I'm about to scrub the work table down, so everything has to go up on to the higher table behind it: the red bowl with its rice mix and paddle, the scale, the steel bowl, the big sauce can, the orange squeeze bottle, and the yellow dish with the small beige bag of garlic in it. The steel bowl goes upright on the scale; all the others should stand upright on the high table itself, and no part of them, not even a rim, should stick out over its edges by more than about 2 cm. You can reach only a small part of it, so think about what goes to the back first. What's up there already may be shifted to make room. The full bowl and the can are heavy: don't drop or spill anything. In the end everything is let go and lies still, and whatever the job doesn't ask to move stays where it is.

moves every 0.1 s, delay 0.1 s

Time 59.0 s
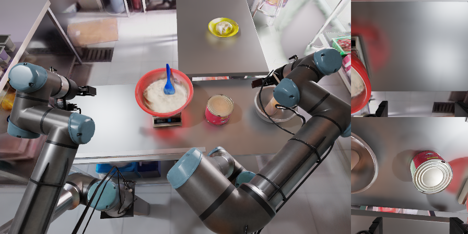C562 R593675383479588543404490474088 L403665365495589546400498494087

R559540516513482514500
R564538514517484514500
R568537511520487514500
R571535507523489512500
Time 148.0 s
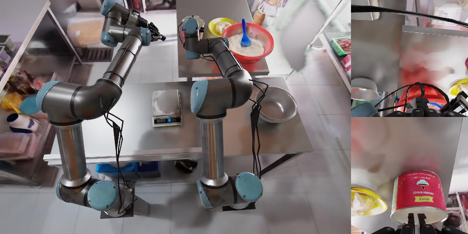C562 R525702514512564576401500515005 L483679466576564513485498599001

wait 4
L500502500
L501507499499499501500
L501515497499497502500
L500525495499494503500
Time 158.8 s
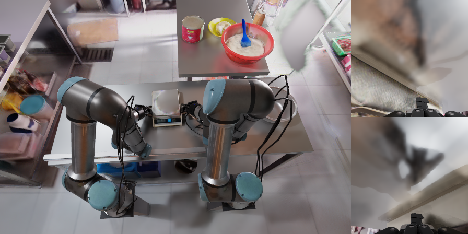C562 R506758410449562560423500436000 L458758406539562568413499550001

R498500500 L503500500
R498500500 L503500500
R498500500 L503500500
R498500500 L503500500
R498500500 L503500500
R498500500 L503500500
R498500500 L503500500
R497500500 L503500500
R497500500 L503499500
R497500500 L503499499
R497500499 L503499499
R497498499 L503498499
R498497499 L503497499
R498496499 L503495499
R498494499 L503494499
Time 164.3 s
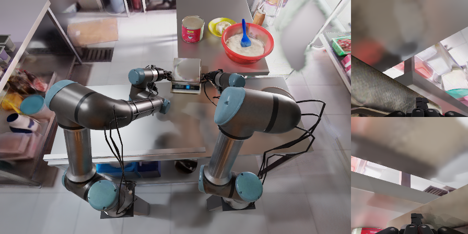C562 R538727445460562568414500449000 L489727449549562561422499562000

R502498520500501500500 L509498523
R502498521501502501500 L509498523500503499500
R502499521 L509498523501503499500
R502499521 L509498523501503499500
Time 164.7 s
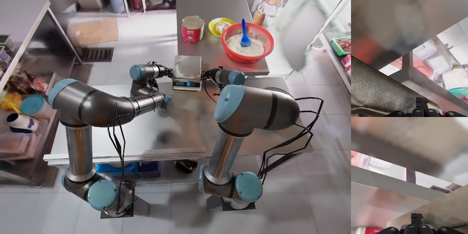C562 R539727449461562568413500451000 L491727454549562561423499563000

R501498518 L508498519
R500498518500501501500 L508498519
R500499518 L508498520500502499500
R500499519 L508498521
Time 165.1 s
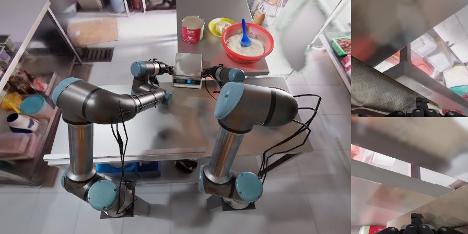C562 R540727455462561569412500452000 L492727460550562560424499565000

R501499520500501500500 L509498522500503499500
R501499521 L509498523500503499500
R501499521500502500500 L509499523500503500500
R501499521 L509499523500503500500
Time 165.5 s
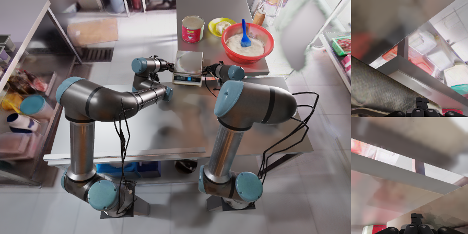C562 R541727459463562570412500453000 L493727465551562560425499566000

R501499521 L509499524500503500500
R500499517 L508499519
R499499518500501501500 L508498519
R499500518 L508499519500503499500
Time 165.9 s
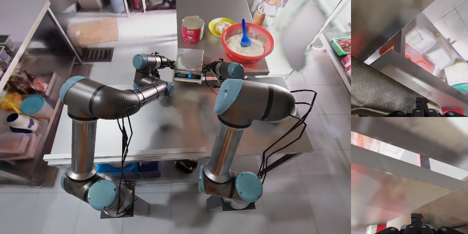C562 R542727464464562570411500455000 L494727471552562559426499567000

R500500519 L508499521
R500500520500501501500 L509499522500503499500
R500499521 L509499523500503499500
R500499521500502501500 L509499523
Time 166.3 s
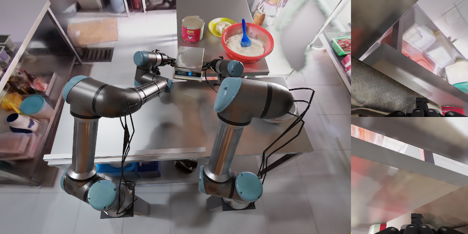C562 R543728468465562571410500456000 L495728476553562558427499568000

R500499522 L509499523
R501499522 L509499523500503499500
R500499518 L508498519
R500500518500501500500 L509499519
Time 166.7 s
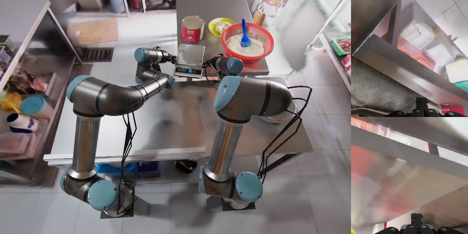C562 R544728474466562571409500458000 L496728482554562557428499569000

R500500518 L509499519500503500500
R500501519500501500500 L509500520
R500501520 L509500521
R500501520500501501500 L509500522500503499500
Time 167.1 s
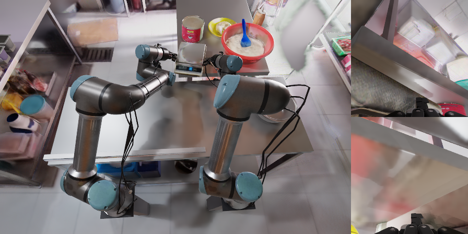C562 R545728478468562572409500459000 L498728487555562556429499570000

R500501521501501501500 L510500523500503499500
R500501521501502501500 L510500523500503499500
R500500521 L510500522500503499500
R500500518 L509500518
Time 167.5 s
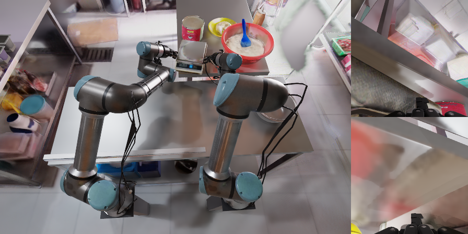C562 R547729483469562572408500460000 L499728493556562555430499571000

R500501516 L509501516
R500503514 L509503515
R499505513500501500500 L509504514500502500500
R500505513 L509505513
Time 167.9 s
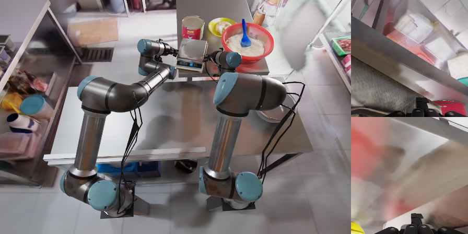C562 R547729486469561573408500461000 L500729497556562555430499572000

R500505512 L509505511
R499505511 L508504510500502499500
R498503508 L507503507
R498504506 L508503505
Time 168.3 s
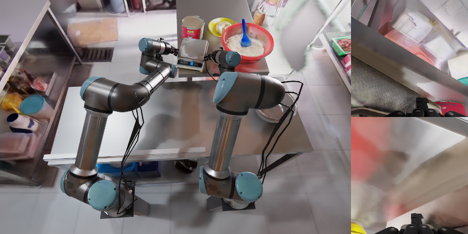C562 R549731489471562573407501462000 L501731500557562554431499572000

R498505504 L508504503
R499505503 L508505502
R499505503 L509505501
R500505503 L509505500
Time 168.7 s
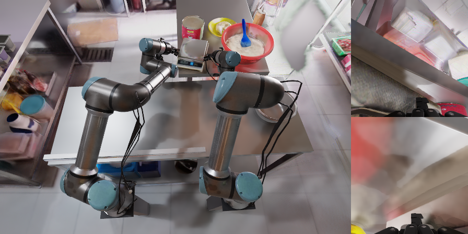C562 R549732490471562573407500463000 L501732502557562554431499573000

R500504503 L509504500
R500503503 L509503499
R499503502 L509503499
R499502502 L509502499
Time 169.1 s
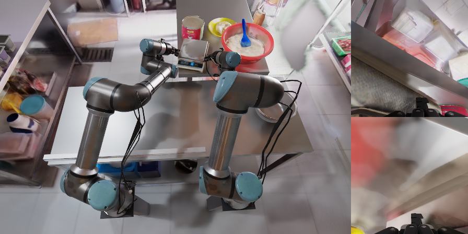C562 R550734491471562573407500463000 L502734502557562554431500573000

R499502502 L508502500
R498502502 L508502500
R498502502 L508502500
R498501502 L508501499
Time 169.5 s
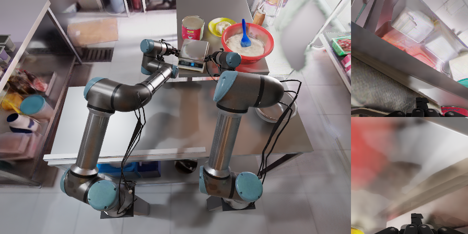C562 R550735491471562573407500463000 L503735502557562554431500573000

R498501502 L508501499
R498501502 L508502499
R498502502 L508502499
R497502502 L508502499
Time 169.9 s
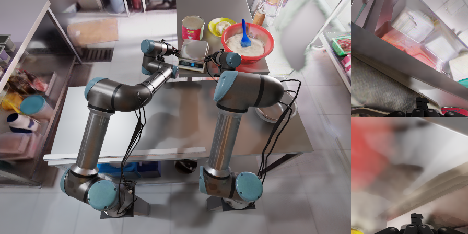C562 R551735491471562573407500463000 L503735503557562554431500573000

R497502501 L507502499
R497502501 L507502498
R496501501 L507502498
R496502501 L507503498
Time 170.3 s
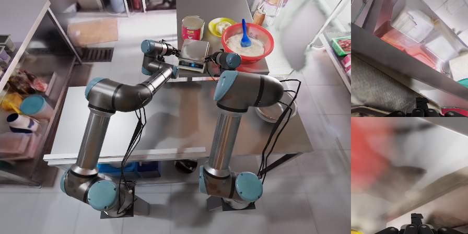C562 R551736492471562573407501463000 L503736503557562554431499573000

R496502500 L506504497
R496502500 L506503497
R496502500 L506503497
R496502499 L506503497
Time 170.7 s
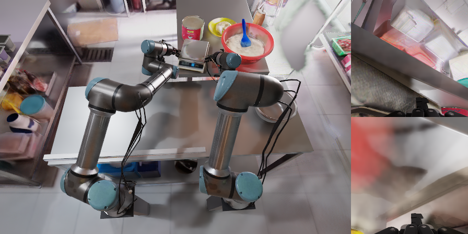C562 R551736491471561573407501462000 L503736503557561555431499573001

R496501499 L506503496
R500500500500500500500 L500500500500500500500
hold
R501500500 L499500500
R502500499 L498500500
R502499499 L498500500
R502499499 L497499500
R502499499 L497499500
R502499499 L497499500
R502499500 L497499500
L497499500
L498499500
L499498500
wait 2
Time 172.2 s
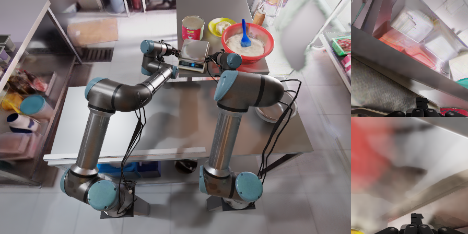C562 R552736491471561573407501463000 L503735503557561555431499573001

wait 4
R501499498 L496496499
R503498496 L492492498
R504498495 L490489497
R504498491 L488486495
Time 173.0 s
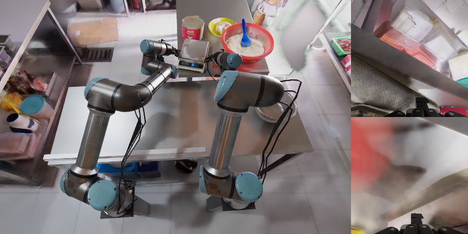C562 R552736491471561574407501463000 L502734503557561555431499573001

R503497489 L488484493
R502496486 L487483492
R501496485 L487482491
R500496484 L487482490
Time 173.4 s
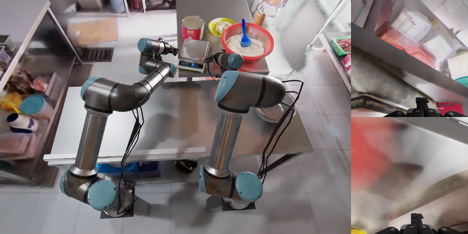C562 R553735489471561573407501463000 L499731501557561555431499573001

R499494484 L489481489
R499493484 L490481488
R499492484 L491481487
R498491484 L492481486
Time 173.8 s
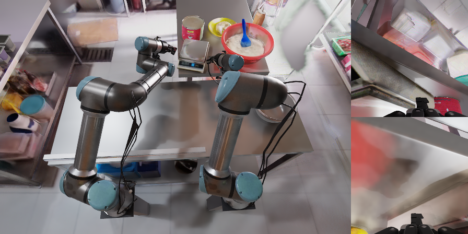C562 R553733485471561573407501463000 L496726498557561555431499573001

R498490484 L492482486
R498490484 L492482485
R498490483 L492482485
R499491485 L493483487
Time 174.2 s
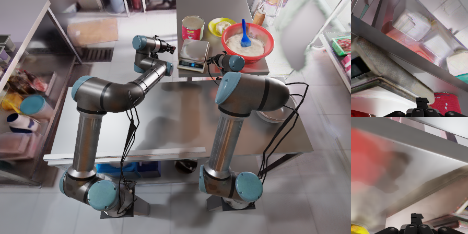C562 R552731482471561574407501463000 L495722495557561555431499573001

R496475476 L490470476500500500540
R494459468 L486458465500500500540
R490443460500500500540 L483446454500500500540
R487432454500500500540 L480438447500500500540
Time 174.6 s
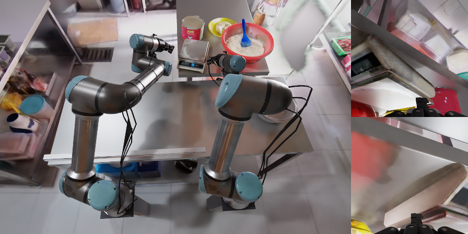C562 R551725477471561574407501463000 L493715490557561555431499573005

R489442461500500500540 L484451458500500500540
R491455470500500500540 L489466470500500500527
R493469479499500500540 L493481483500500500513
R495479485499500500525 L496491491500500500512
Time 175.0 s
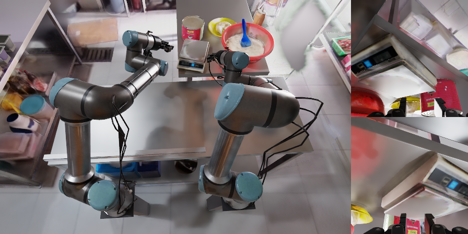C562 R549709467471561574407501462041 L489702479557561555431499573045

R496485489499500500512 L498496496500500500508
R497488491500500500512 L499499498
R497490493
R498491494
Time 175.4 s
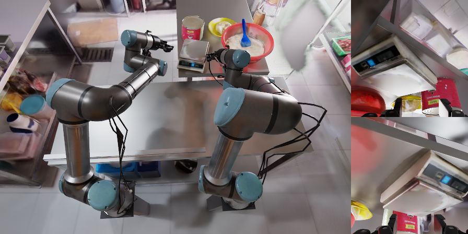C562 R548705465471561574407501462053 L488701478557561555431499573053

R498492494
R498493495
R498494495
R498495496
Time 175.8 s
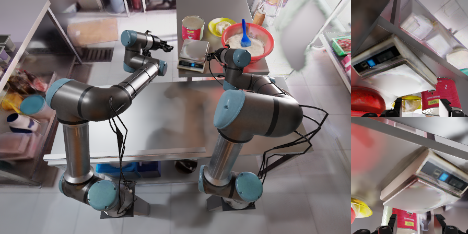C562 R548703464471561574407501462053 L488701478557561555431499573053

R499496496
R499497496
R499497496
R499498497
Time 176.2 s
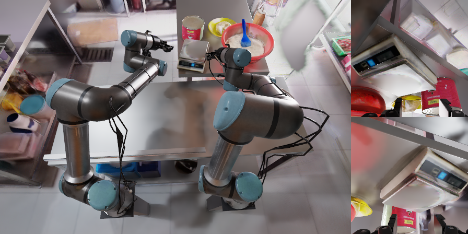C562 R548702463471561574407501462053 L488701478557561555431499573053

R499498497
R499498497
R499498497
R499498497
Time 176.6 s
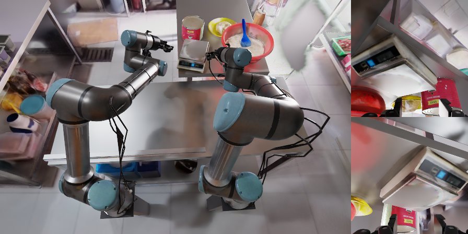C562 R547701462471561574407501462053 L488701478557561555431499573053

R499498497
R499498497
R499498497
R499498497
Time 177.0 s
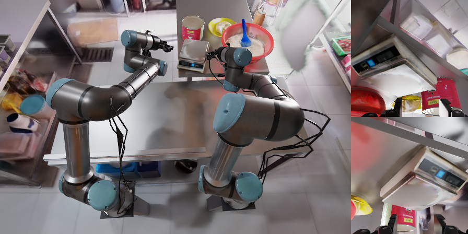C562 R547700462471561574407501462053 L488701478557561555431499573053

R499499497
R499500498
R499500498
hold
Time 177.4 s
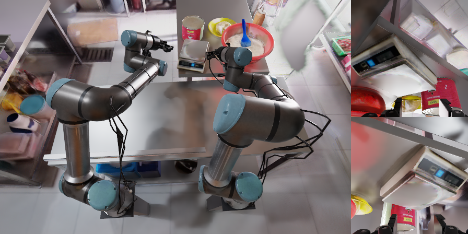C562 R547699461471561574407501462053 L488701478557561555431499573053

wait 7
R507503497499501498500
R526512487497503492500
R554526471494507484500
R585540448490510474500
R612554422485512465500
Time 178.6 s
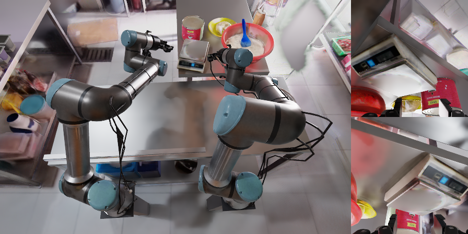C562 R555703457479565573406508466053 L488701478557561555431499573053

R593545431487510470500
R604551410481510466500
R575537430485507475500
R586543407479507471500
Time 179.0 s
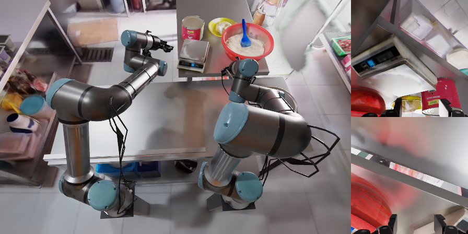C562 R580715439505576565409530472053 L488701478557561555431499573053

R591546386474506468500
R573537404478505474500
R573538389473504473500
R565535386472503475500
